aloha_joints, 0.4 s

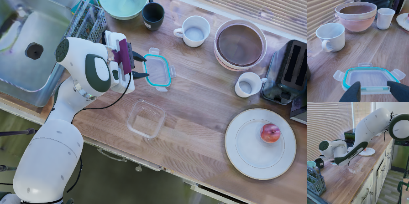R joints 1 23 4 -101 -54 129 146, 717 -46 110, 33 -56 -76, -87 -49 -2, 50. Camera 384 -196 1148, 21 7 -97, 33 -94 0
[0.025, 0.396, 0.076, -1.767, -0.936, 2.252, 2.554, 0.57]

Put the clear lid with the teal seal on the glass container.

[0.002, 0.366, 0.078, -1.687, -0.869, 2.179, 2.424, 0.51]
